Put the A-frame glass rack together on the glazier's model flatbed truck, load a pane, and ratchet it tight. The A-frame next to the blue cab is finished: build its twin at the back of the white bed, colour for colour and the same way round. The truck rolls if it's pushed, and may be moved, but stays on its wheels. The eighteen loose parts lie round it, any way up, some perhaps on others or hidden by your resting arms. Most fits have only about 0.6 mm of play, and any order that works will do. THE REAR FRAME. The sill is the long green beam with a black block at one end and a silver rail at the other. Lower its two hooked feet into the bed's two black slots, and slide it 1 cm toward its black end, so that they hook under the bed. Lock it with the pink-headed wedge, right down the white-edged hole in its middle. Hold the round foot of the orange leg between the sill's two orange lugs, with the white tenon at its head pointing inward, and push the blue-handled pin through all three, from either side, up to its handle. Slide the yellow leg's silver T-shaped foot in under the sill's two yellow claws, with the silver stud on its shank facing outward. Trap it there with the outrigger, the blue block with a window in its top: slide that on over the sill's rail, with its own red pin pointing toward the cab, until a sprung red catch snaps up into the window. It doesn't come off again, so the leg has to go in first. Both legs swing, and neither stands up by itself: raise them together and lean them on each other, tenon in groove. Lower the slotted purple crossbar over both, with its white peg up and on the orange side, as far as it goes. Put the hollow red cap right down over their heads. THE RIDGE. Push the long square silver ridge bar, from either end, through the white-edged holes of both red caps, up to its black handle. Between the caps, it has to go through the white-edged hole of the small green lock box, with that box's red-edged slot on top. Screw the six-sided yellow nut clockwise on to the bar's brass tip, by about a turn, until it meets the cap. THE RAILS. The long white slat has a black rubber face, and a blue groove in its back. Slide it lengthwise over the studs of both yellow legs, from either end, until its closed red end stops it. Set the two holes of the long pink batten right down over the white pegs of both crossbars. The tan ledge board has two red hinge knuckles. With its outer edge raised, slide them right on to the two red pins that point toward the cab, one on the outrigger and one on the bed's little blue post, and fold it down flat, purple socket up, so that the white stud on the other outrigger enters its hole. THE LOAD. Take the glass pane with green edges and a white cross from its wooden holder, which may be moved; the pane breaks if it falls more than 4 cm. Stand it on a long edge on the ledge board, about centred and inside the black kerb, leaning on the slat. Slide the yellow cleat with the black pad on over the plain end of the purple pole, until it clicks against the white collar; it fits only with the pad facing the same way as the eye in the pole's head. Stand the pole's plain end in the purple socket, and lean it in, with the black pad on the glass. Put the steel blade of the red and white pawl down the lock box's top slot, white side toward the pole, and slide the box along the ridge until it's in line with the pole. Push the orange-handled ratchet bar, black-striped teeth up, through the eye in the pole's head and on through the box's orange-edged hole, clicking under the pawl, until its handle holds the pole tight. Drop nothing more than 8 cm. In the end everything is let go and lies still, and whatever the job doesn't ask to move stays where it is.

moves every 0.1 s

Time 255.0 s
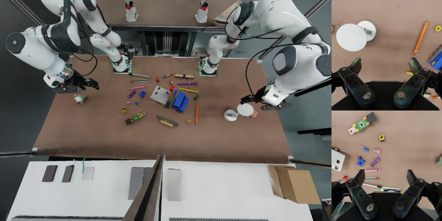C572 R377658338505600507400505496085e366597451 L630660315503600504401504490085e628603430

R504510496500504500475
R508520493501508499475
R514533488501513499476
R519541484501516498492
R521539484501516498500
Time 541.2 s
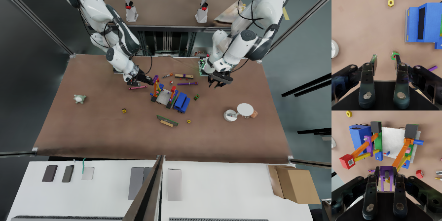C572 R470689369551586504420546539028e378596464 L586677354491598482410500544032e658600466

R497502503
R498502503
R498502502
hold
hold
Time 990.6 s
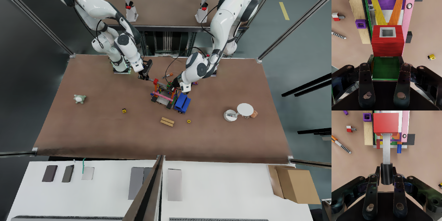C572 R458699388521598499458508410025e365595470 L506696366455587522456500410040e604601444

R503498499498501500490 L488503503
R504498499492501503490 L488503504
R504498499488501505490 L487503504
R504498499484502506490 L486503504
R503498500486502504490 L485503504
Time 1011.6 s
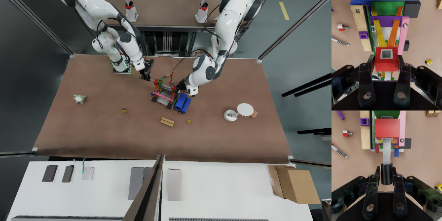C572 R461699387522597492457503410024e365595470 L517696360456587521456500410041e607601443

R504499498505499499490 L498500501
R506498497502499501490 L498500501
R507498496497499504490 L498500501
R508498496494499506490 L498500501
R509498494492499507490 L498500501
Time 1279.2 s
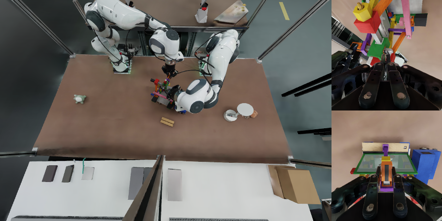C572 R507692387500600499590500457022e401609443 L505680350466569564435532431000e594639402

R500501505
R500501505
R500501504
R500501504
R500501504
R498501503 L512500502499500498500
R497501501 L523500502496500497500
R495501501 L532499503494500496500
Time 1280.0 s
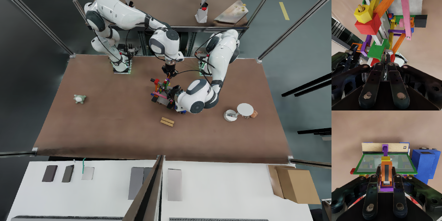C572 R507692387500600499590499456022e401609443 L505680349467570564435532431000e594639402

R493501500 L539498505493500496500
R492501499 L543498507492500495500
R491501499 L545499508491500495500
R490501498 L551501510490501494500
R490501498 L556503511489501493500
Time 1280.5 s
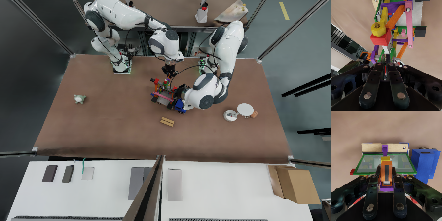C572 R507692386501600500590499456022e401609443 L518678348470576557437529428000e600625409

R489501497 L558504513488501493500
R489501497 L560504514488501493500
R489501496 L562504515487501493500
R489501495 L561505516487501494500
R488501494 L558505516488501494500
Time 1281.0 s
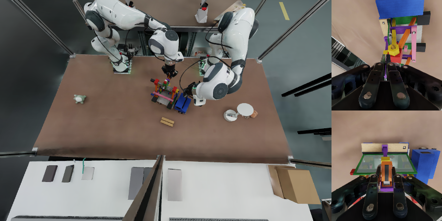C572 R507692386501600500589499455022e401609443 L536677348475585547439524424000e607612421

R488501493 L554506516489501494500
R488501491 L551507515489501494500
R487501490 L548507514489502494500
R487501489 L548507514489502494500
R487502489 L548506514489502495500
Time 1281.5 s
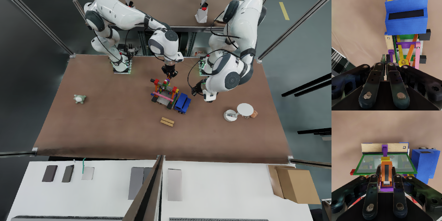C572 R507692386502600500589499455022e401609443 L549677350479590539441520422000e613604431

R487502489 L548506514489502495500
R487502489 L549506514489502494500
R487502489 L548506514490502494500
R487502489 L545506514490503494500
R487502490 L544506513490503495500
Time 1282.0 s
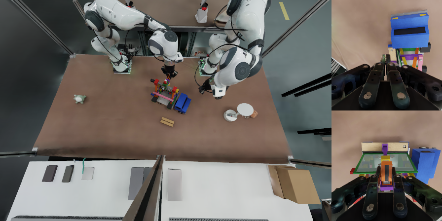C572 R506692385502600500590499456022e400609442 L564676351484594530442515420000e618599441

R489501492 L543506513490503495500
R491501494 L544506513490503495500
R492501494 L543506513490503495500
R492501494 L539506513491503495500
R492501494 L529506513493503496500
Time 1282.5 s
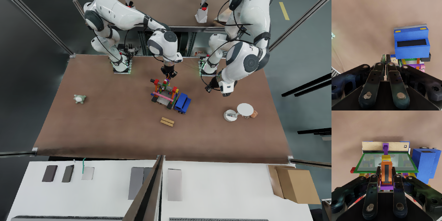C572 R506692385501600500590499457022e400609443 L575676351487597522443511419000e622597449

R492501494 L526506512494503496500
R493501493 L524507511494503496500
R493501493 L524507509494503496500
R493501493 L523507509494503496500
R493501493 L523506510494503496500
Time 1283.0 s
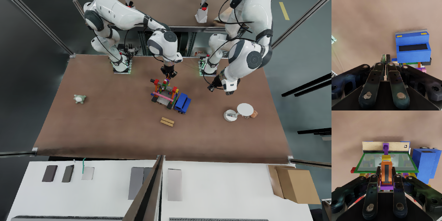C572 R505692385501600500590499457022e400608443 L580676352489597519443509418000e623596453

R493501493 L522506510494503496500
R493501493 L522505510494503496500
R493501493 L520505510495504496500
R493501493 L517506509495504497500
R493501493 L515506509496504497500
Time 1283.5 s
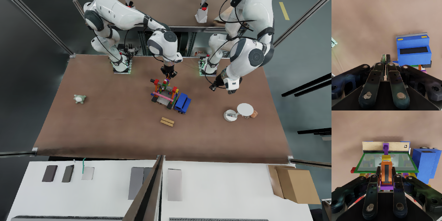C572 R505692385501600500590499457022e400608443 L583676352490598517443508418000e624595455

R493501493 L513506508496503497500
R493501493 L513506508496503497500
R493501493 L513506508496503497500
R493501493 L511506510497503497500
R493501493 L507506510
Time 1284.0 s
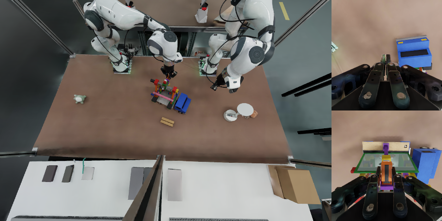C572 R505692385501600500590499457022e400608443 L586676353492599514442506419000e625595458

R493501493 L503506508
R493501493 L500505504
R493501493 L499504500
R493501493 L499502498
R493501493 L500501497
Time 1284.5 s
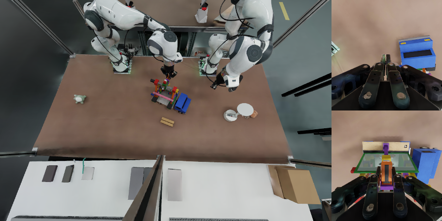C572 R505692385501600500590499457022e400608443 L586677355493599513441507420000e626595460

R493501493 L500500497
R493501493 L499500497
R493501493 L499500497
R493501493 L499500497
R493501493 L499500497
R493501493 L499500497
R493501493 L499500497
R493501493 L499500497
R493501493 L499500497
R493501493 L499499498
R493501493
R493501493
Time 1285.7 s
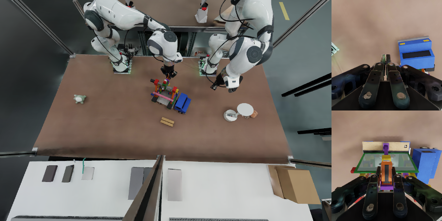C572 R505692385501600500590499457022e400608443 L586677354493599513441507419000e625595459

R493501493
R493501493 L500499502
R493501493 L500500502
R495501495500500501490 L500500502
R497500498 L500500502
R499500500500500500490 L500500502
L500500502
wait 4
R500500500500500500522
R500500500500500500522
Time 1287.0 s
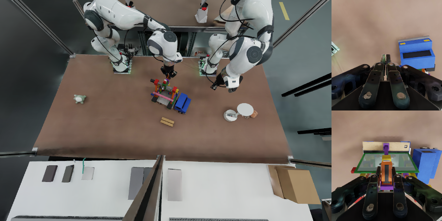C572 R505692385501600501590499457022e400608443 L586677354493599514441507420000e625595459

R500500500500500500522
R501499500500500500514
R504496501
R506494502
R506495502
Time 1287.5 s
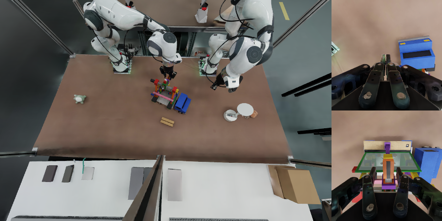C572 R504693385500600501590500456044e400608443 L586677354493599514441507420000e625595459

R505496502
R505498502
R504499501
R504500500
R503500499
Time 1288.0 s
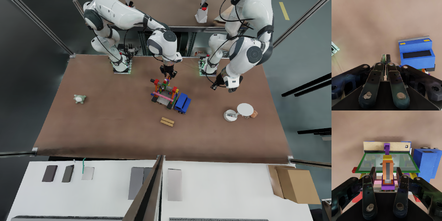C572 R505692386501600501590499457044e400608443 L586677354493599514441507420000e625595459

R502500498
R502501498
R502501499
R502502499
R501502499
R501502499
R501502499
R501502499
R501502499
hold
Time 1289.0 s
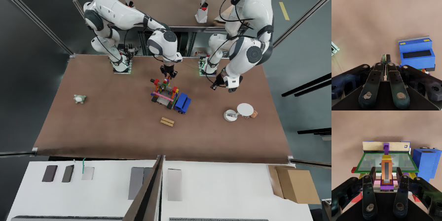C572 R505692385501600501590499456044e400608443 L586677354493599514441507420000e625595459

hold
hold
hold
hold
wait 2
R499488501 L500499501500499501540
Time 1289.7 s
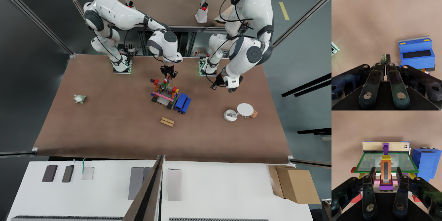C572 R505692385501600501590499456044e400608443 L586677354493599514441507420000e625595459

R499477500 L500499501500499501540
R496464500 L500500501500500501540
R494455499499502499500 L500500501500500501540
R492458500 L500500501500500501540
R480462498500504499500 L500500501500500500540
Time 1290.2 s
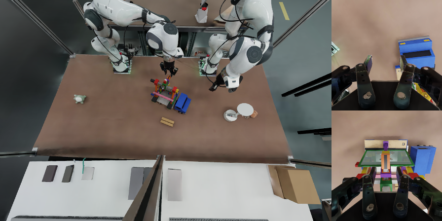C572 R505681384501600501590499456044e399608443 L586677354493599514441507420056e625595459

R469467496500506500500 L500500501500500500534
R462471494500507500500 L500500501501500500522
R454479492500507500500 L500500501501500500509
R448486492500507500500
R443494493499507500500
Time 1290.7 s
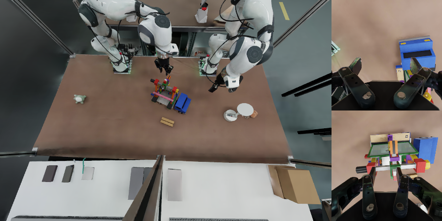C572 R494671380501600501586500449044e394604446 L586677355493599514441507420084e625595459

R439499494499506500500
R438501495499506500500
R440502495499506499500
R442502494498506499500
R442502494498506498500
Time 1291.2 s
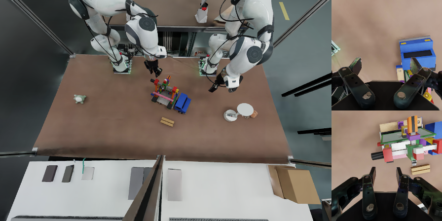C572 R476671375499600502581502442044e385600452 L586677355493599514441508420084e625595459

R443503494498506498500
R443503494498506498500
R443503494498506498500
R444503494498505498500
R445503495498505497500
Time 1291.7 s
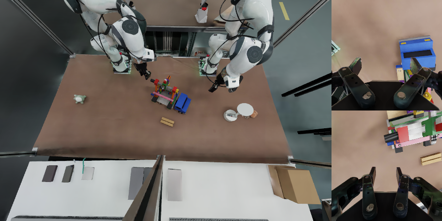C572 R457671370498600502577503436044e378597458 L586677355493599514441507420084e625595459

R445503495498506497500
R445503495498506497500
R445503495498506497500
R445503495498506497500
R447503496498506497500
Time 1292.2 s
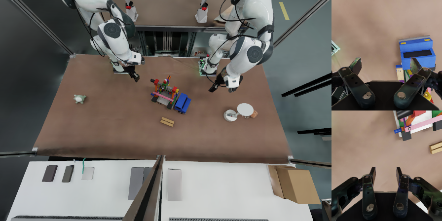C572 R439671366498600502571503430044e372595463 L586677355493599514441507420084e625595459

R447503496498506498500
R447504496498505498500
R448504496497505498500
R447505495497505498500
R446505495497506498500
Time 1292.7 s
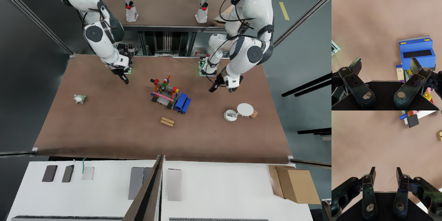C572 R422671361499600503565503424044e368595466 L586677355493599514441507420084e625595459

R451506496497505499500
R455508497497504499500
R461509499497503499500
R465510500496502500500
R470512501496502500500
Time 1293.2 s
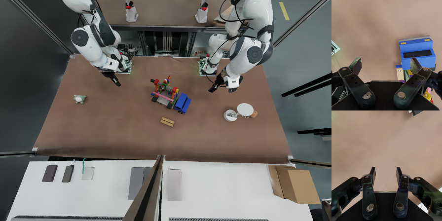C572 R409673358501600504560502420044e366595468 L586677354493599514441508420084e625595459

R475512502496501500500
R478512503496501501500
R480512504496501501500
R482509504496500501500
R482509504496500501500
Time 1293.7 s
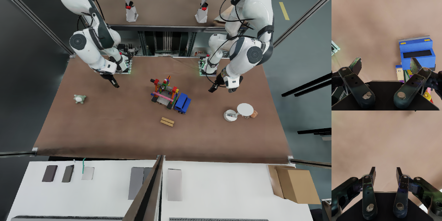C572 R406676358501600504559502419044e365595468 L586677354493599514441508420084e625595459

R482508504496500501500
R481509504496500501500
R481509504496500501500
R483507504496500501500
R485505505496499501500
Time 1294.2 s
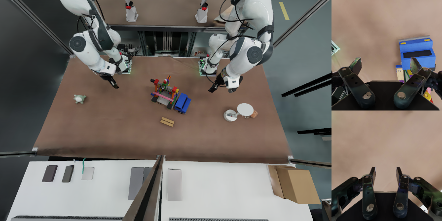C572 R405678357501600504558502418044e365595468 L586677354493599514441508420084e625595459

R486503505496499501500
R486503505496499501500
R486503505496499501500
R488503506497499501500
R491504507
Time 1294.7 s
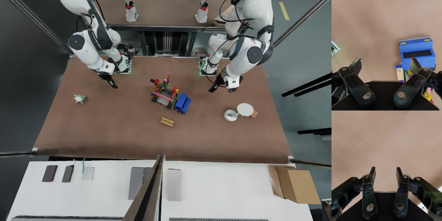C572 R402678357501600501558500419044e364595470 L586677354493599514441508420084e625595459

R495504506
R499503503
R500502500
R501501498
R502501497
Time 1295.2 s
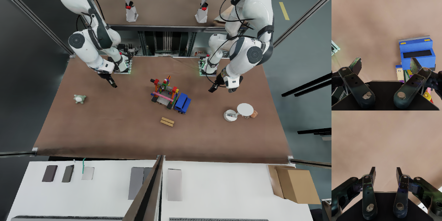C572 R401679359501600500558500419044e363595473 L586677354493599514441508420084e625595459

R502500497
R502500497
R502500497
R502500497
R502500497
R502500497
R501500497
R501500497
R501500497
R501500497
R501500498
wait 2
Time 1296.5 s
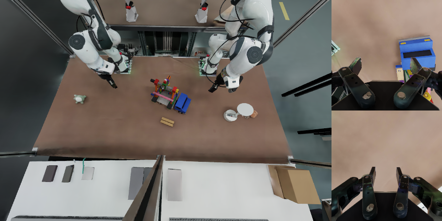C572 R401679358500600500558500419044e363595472 L586677354493599514441508420084e625595459

hold
R500499502
R500499502
R500500502500500500540
R500500502500500500540
R500500502500500500540
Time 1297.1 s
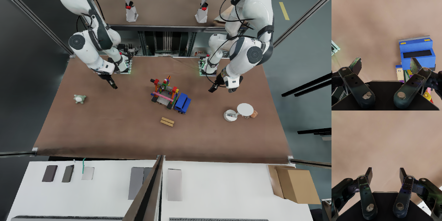C572 R401679358500600500558500419064e363595471 L586677354493599514441508420084e625595459

R500500502500500500527
R500500502500500500515
R500500502
R500500502
R500500502
R500500502
R500500502
R499500502
R499500502
R499500502
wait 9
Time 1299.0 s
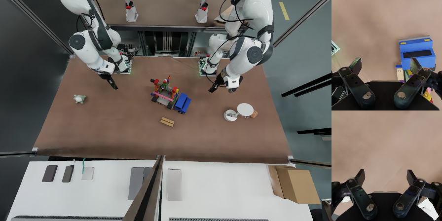C572 R401679358500600500558500419085e363595472 L586677354493599514441508420084e625595459

hold
hold
hold
hold
hold
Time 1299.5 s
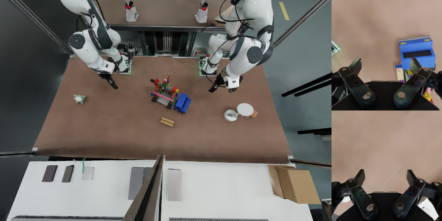C572 R401679359500600500558500419085e363595472 L586677354493599514441508420084e625595459

hold
hold
hold
hold
hold
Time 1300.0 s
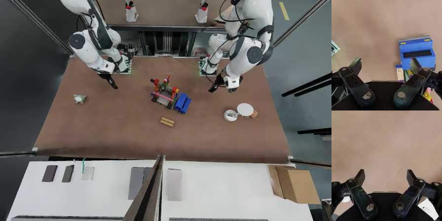C572 R401679359500600500558500419085e363595472 L586677354493599514441508420084e625595459

hold
hold
hold
hold
hold
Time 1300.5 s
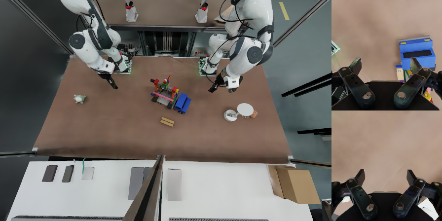C572 R401679359500600500558500419085e363595472 L586677354493599514441508420084e625595459

done
